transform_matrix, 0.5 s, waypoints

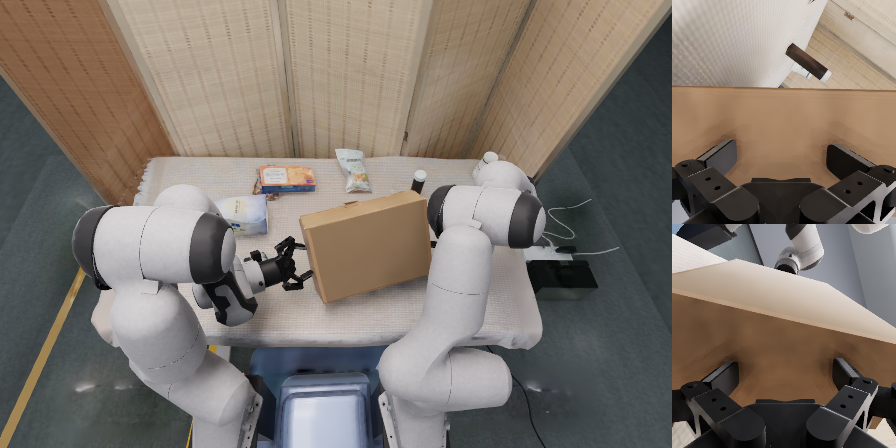R 450 -320 164, -4 100 -8, 33 9 94, 85. L 364 34 152, 44 -88 -17, 58 13 80, 85. Camera -157 -24 1125, 55 -2 -83, 0 -100 2
right matrix: -0.944 0.329 -0.036 0.450 -0.006 0.092 0.996 -0.320 0.331 0.940 -0.085 0.164; gripper: 0.085
left matrix: 0.687 0.581 0.436 0.364 0.449 0.132 -0.884 0.034 -0.571 0.803 -0.170 0.152; gripper: 0.085

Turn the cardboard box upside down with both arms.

right matrix: -0.713 0.702 0.003 0.447 0.186 0.184 0.965 -0.307 0.677 0.688 -0.261 0.158
left matrix: 0.337 0.854 0.397 0.363 0.455 0.222 -0.863 0.025 -0.825 0.471 -0.313 0.158
